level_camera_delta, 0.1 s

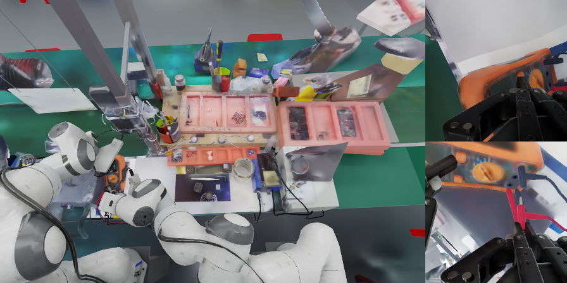R -471 1038 193, -68 66 32, 26 63 -74, 7. L -456 1027 306, 15 98 -11, -33 -5 -94, 0. Camera 1141, -1 92 39, 100 1 0

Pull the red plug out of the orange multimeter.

R537499502498511486493 L502521499502500501500
